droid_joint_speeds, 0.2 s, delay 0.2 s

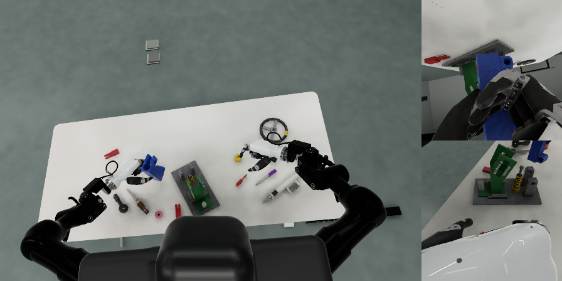R joints 60 -50 3 77 -70 12 26, 394 -172 170, -34 74 -58, 91 42 0, 55, tips -36 107 225, -28 177 203, -40 120 159, -60 125 150, -80 130 142. L joints -52 51 12 -75 56 20 -33, 404 203 111, -3 -91 -42, 97 -12 19, 37, tips 36 117 224, 31 171 207, 41 123 159, 61 128 151, 82 135 145. Camera 22 -29 1224, 41 -1 -91, -6 -100 -2

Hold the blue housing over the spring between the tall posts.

[0.00, 0.00, 0.00, 0.00, 0.00, 0.00, 0.00, 0.40, 0.000, 0.000, 0.000, 0.000, 0.000, 0.000, 0.000, 0.000, 0.000, 0.000, 0.000, 0.000, 0.000, 0.000, 0.000, -0.05, 0.08, 0.13, -0.02, 0.26, 0.00, 0.01, 1.00, 0.000, 0.000, 0.000, 0.000, 0.000, 0.000, 0.000, 0.000, 0.000, 0.000, 0.000, 0.000, 0.000, 0.000, 0.000]
